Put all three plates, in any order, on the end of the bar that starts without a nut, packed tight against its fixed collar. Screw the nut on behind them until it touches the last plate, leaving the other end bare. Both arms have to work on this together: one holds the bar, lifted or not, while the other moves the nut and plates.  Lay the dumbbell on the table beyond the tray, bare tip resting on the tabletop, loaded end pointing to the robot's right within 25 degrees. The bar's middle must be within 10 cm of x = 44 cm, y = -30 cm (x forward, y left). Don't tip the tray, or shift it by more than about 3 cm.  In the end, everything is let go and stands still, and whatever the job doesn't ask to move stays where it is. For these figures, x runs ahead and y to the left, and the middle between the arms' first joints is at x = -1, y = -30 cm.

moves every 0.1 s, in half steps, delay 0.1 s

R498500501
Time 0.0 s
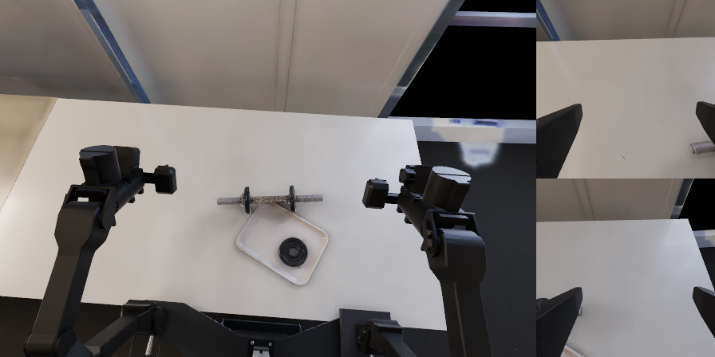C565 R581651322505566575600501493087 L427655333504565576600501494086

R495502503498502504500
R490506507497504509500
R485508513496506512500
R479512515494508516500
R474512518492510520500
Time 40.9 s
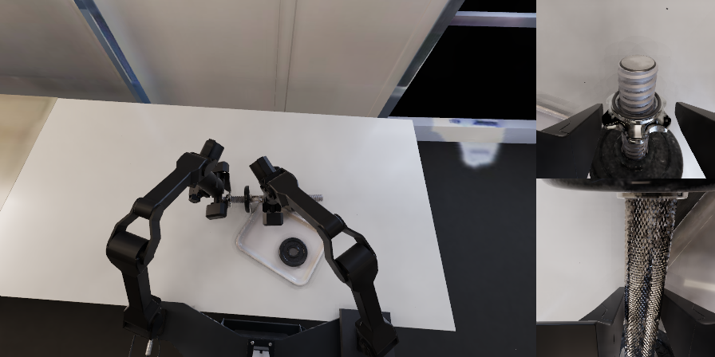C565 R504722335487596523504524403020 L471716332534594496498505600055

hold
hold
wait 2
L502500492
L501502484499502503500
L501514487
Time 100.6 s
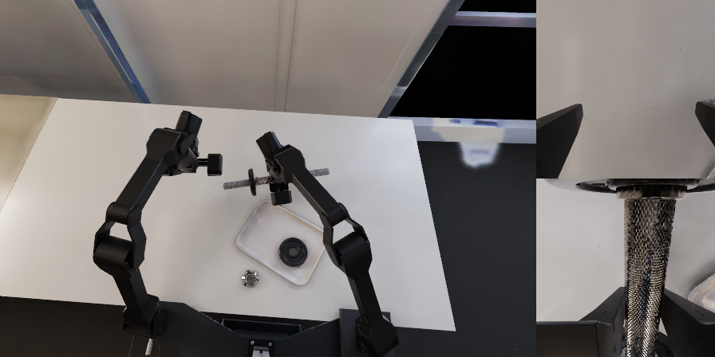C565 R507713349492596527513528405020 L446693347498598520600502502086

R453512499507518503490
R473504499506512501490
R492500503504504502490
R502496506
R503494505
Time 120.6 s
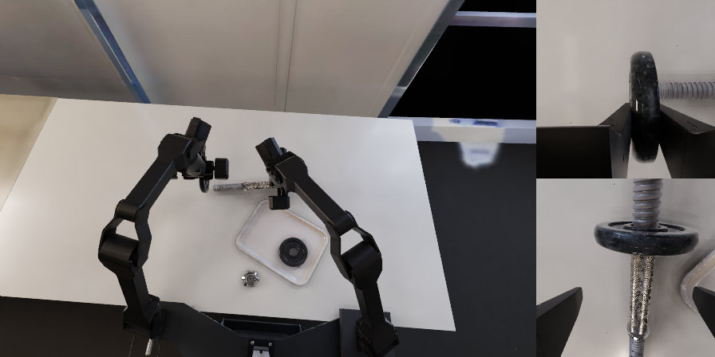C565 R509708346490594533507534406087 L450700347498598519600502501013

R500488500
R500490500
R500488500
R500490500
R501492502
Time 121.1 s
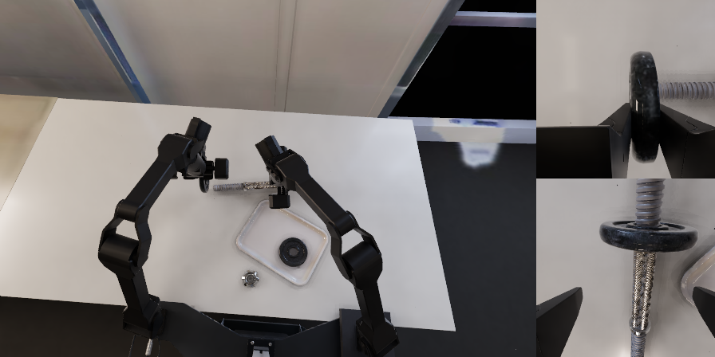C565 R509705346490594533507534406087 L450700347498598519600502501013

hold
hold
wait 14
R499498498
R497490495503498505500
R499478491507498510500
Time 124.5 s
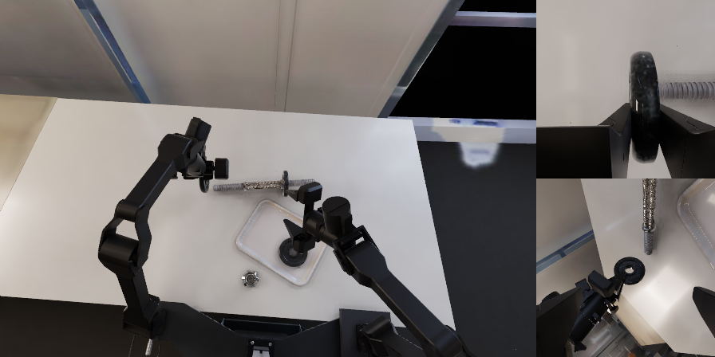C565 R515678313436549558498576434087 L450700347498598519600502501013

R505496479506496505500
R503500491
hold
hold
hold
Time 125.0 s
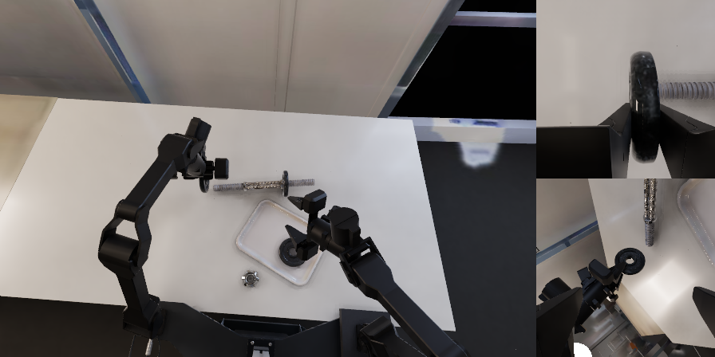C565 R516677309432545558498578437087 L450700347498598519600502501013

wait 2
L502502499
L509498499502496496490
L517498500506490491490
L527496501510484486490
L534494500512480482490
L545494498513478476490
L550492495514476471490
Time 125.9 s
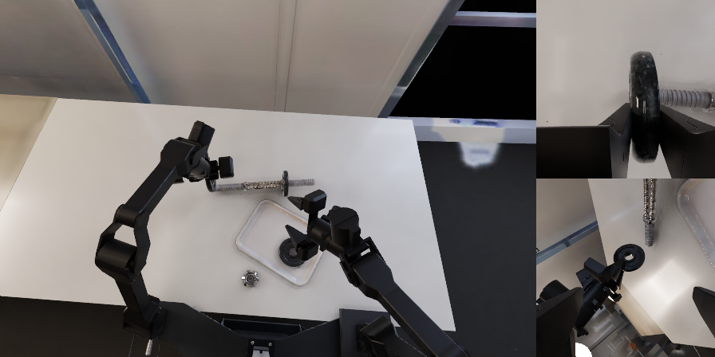C565 R516677309432545558498578437087 L456700347504596526599492513013

L553488492513472466490
L556484490514470464490
L560484485511470460490
L562482481508472455490
L563478475506474452490
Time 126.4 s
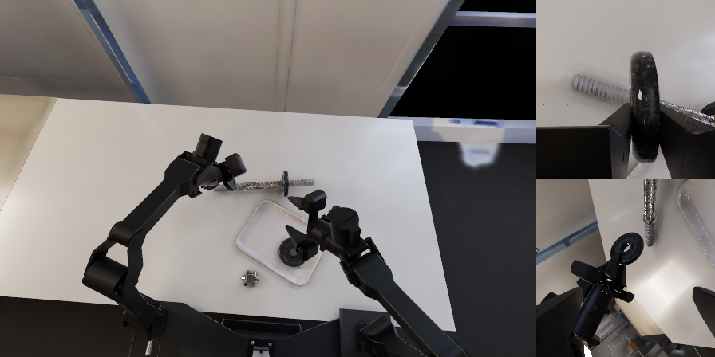C565 R516677309432545558498578437087 L470697344523589540586463534013

L563476471505474451490
L559474466502476450490
L556474461498480448490
L552472459495482447490
L547474455495486450490
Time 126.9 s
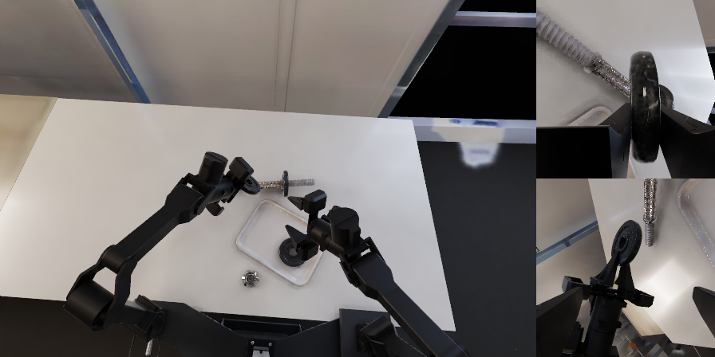C565 R516677309432545558498578437087 L485692336547574549554432550013

L541474454491488452490
L537474455491492455490
L532474458489494459490
L524478461490496465490
L519482465491496470490
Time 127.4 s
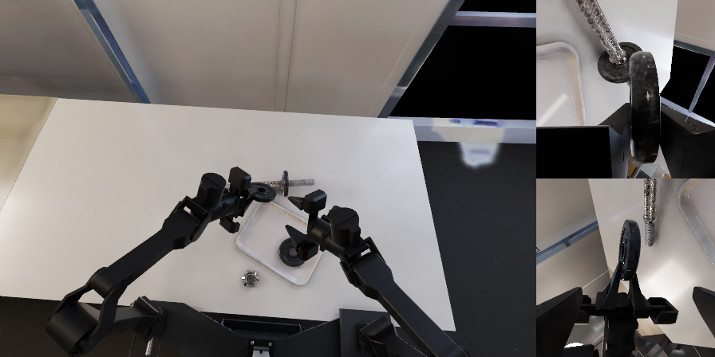C565 R516677309432545558498578437087 L494686325566556550521423560013

L516484470493498476490
L511488478495500482490
L508492487496500488490
L502494496
L500496500
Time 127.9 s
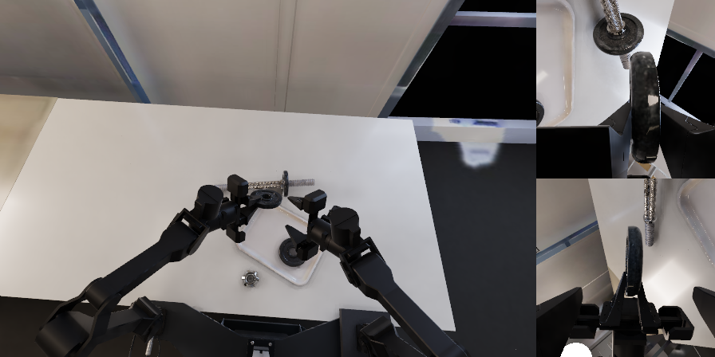C565 R516677309432545558498578437087 L498684319573548548507424564013

hold
hold
L500496500
hold
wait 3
R490506507501502502460
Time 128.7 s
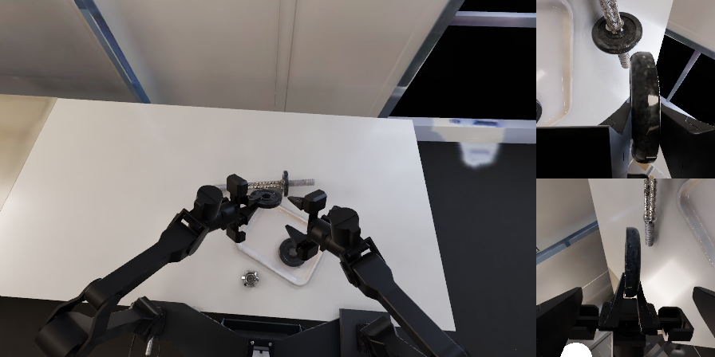C565 R516677309432545558498578437087 L498684319573547549507424564013

R483508514501502502460
R481512515499502503472
R484508516499502503493
R483508514499502503510
R488508511
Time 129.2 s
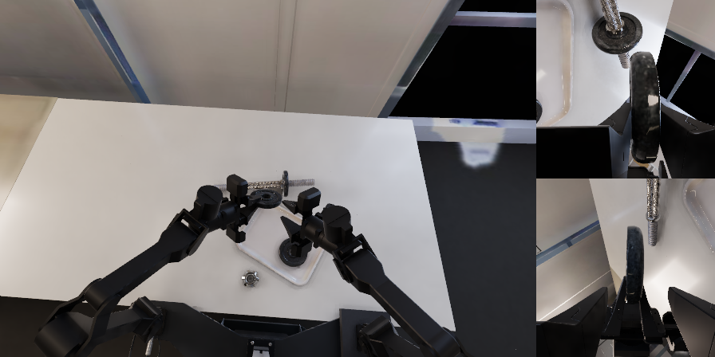C565 R512679312432543559496578438044 L498684319573547549507424564013

R490508510
R491506511
R491506511
R492506510
R491506508
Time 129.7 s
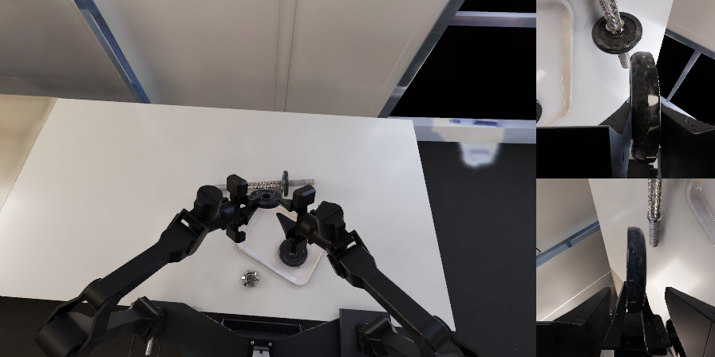C565 R509680315432543559495578438042 L498684319573547549507424564013

R491502508
R493504507
R495504506
R495504506
R495504506
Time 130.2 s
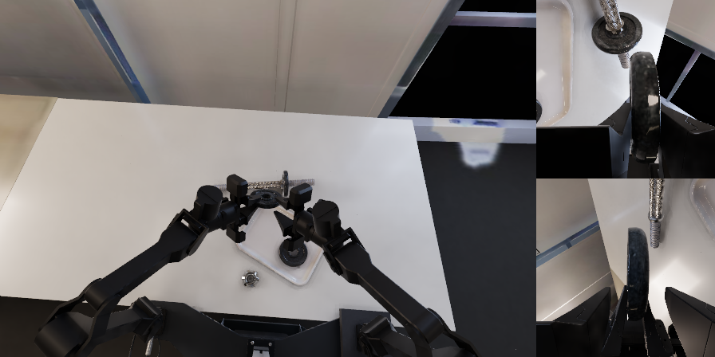C565 R508681316432543559495578438042 L498684319573547549507424564013

R493504507
R493502507
R496504508
R495504506
R493502507
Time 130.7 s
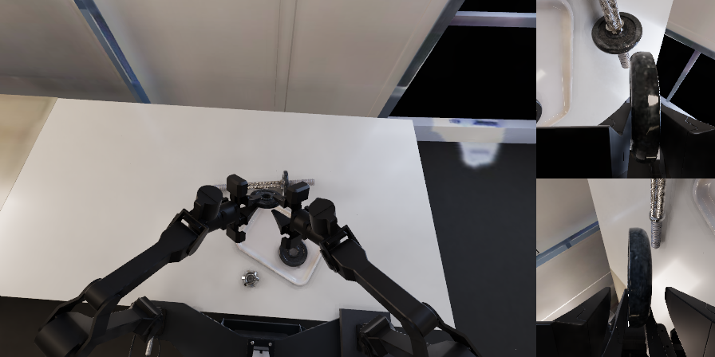C565 R506682318432543559495578438042 L498684319574547549507424564013

R493502507
R498504504500500500460
R499502503500500500460
R501500502500500500472
R501500502500500500487
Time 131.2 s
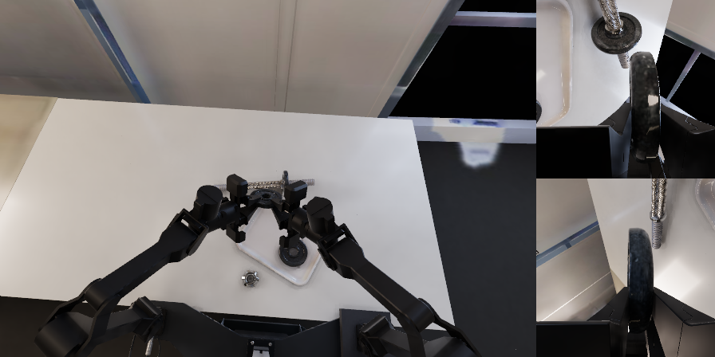C565 R505683319432543559495578438013 L498684319573547549507423564013

R501502502499500498488
R500502500499500498488
hold
hold
hold
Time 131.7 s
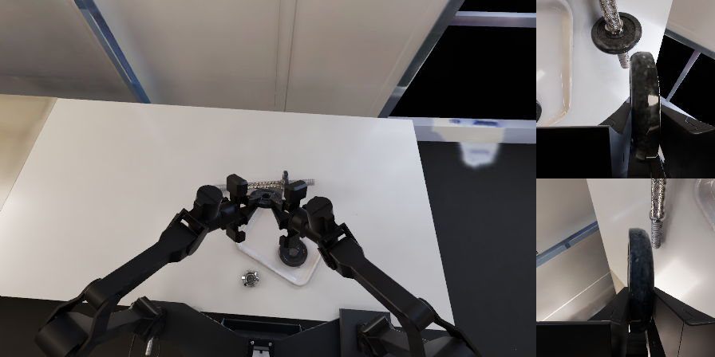C565 R505683319432544559495578437013 L497684319573547549507423564013

hold
L500500500499500503533
L501500502500500500533
L501498502500500500528
R501494502 L499506498498500501507
R498490501 L499508498
R498492501 L498506501
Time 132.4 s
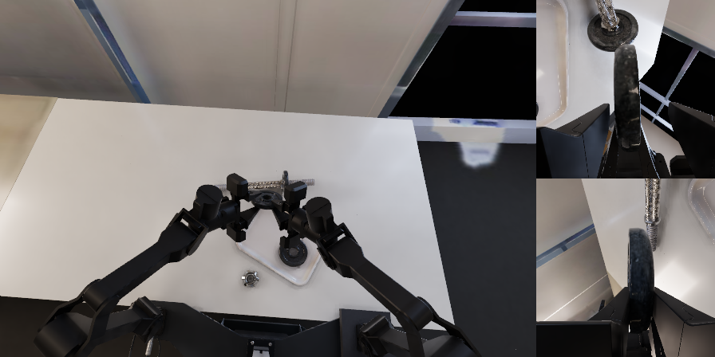C565 R505684318433546559496577436013 L498682319574546549506423563045

L498504501
hold
L493496493
L488492489
L483490490
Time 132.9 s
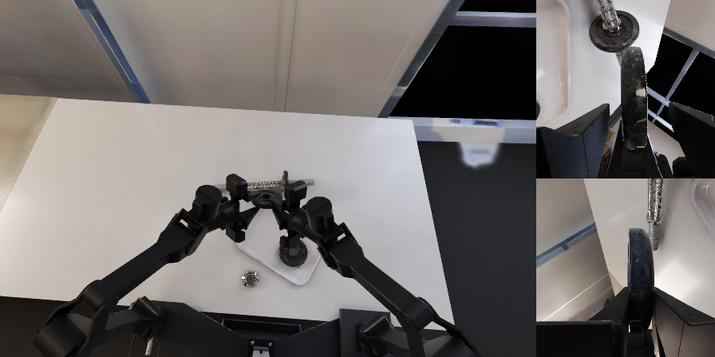C565 R505684319433545559496577436013 L497682319574546549506423564045

L484492491
L486492490
L489492491
L489494491
L490496492
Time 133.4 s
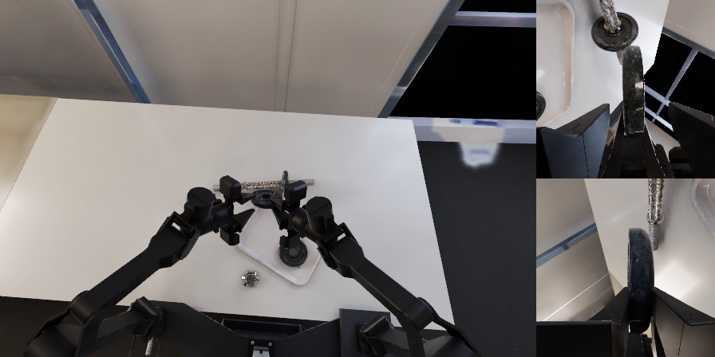C565 R505684319433545559496577436013 L494680316574546549506423563045

L491498494
L492496496500500500540
L494494495500500500540
L494496495500500500527
L492496496500500500505
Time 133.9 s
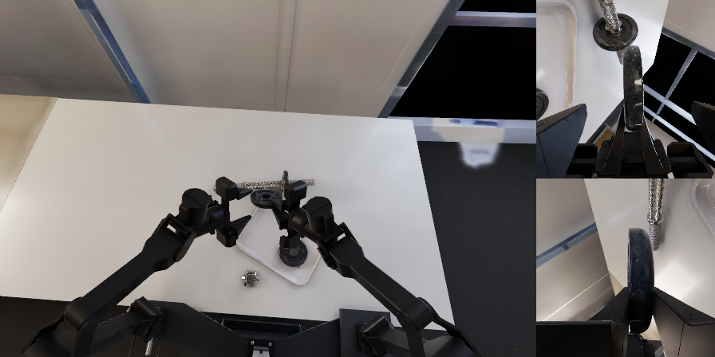C565 R505684319433545559496577437013 L492679315574546549506423564084

L492496496
L492496496
L492496496
L492498496
L492498496
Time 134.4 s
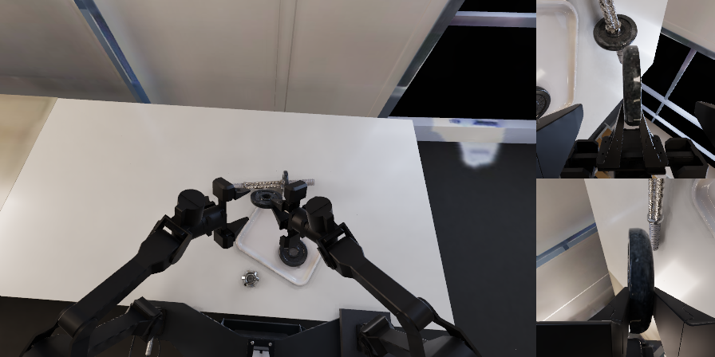C565 R505684319433545559496577437013 L490678314574546549506423563086

L492496496
L494496495
L497498495
L499500498
hold
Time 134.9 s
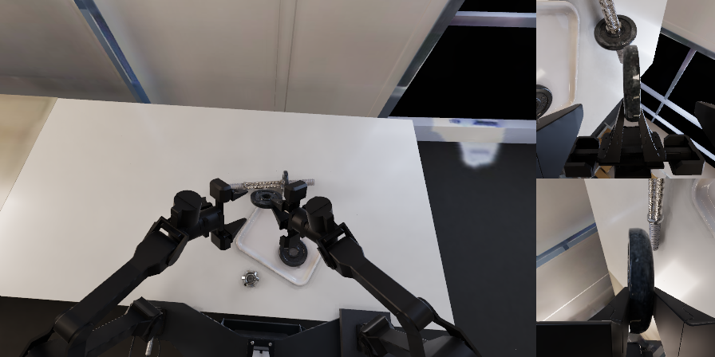C565 R505684319433545559496577437013 L489677313574546549506423563086

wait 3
R501500502502500499490
R506502505504500495490
R510502508506500488490
R515504511509498482490
R519504514511496478490
R524504517512494472490
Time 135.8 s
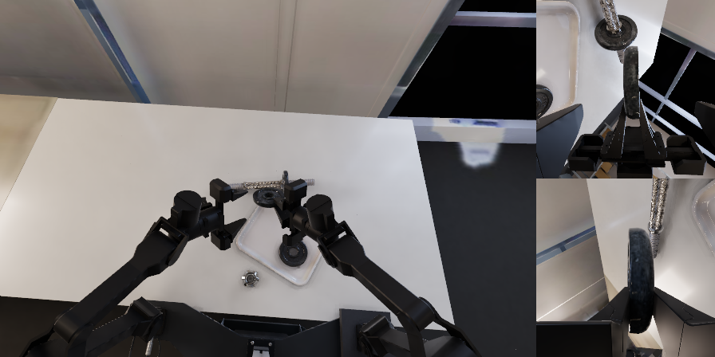C565 R508684320436548560504580440013 L489677313574546549506423564086

R529504517512494468490
R533506519514492464490
R538504520516490460490
R543504519515488458490
R545502515512486455490
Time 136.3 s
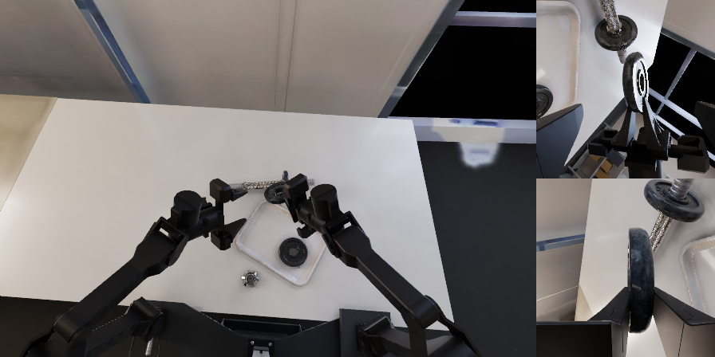C565 R516685324447559561533581451013 L489677313574546549506423564086

R546502514511482453490
R551502511510480452490
R552500508510478452490
R552502505507478451490
R554500501505476451490
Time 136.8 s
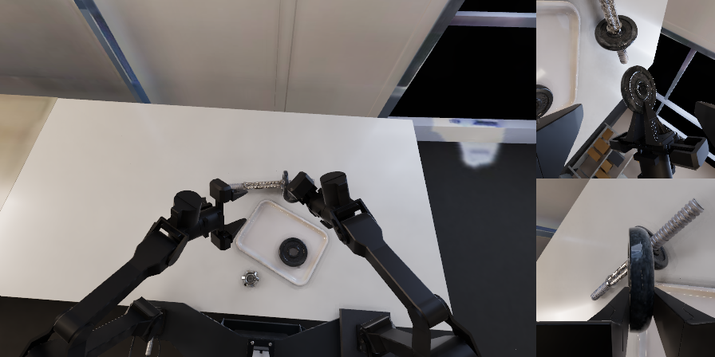C565 R528685327462572559569564467013 L489677313574547549506423564086

R552498498501474453490
R551496496501474456490
R549496493499474460490
R548494491498476462490
R545494491498476465490
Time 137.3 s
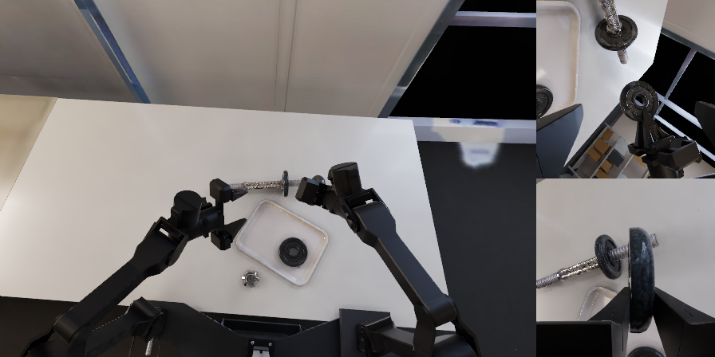C565 R541683326478582552593533486013 L489677313574547549506423564086

R539496490496476469490
R534494489495480475490
R529496489494482477490
R525496490495486482490
R518498495496490488490
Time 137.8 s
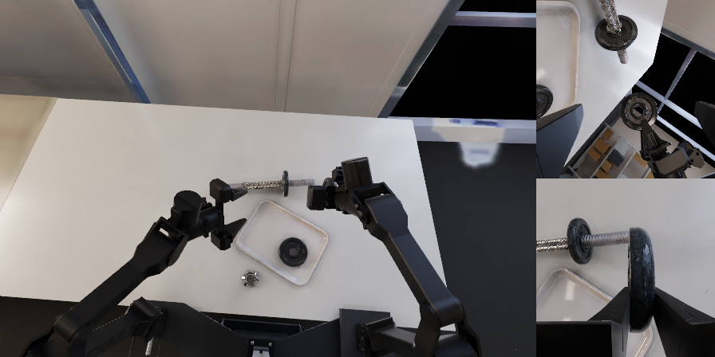C565 R550681324488588546599512503013 L489677313574547549506423564086

R510498498500494493490
R504502499
hold
hold
hold
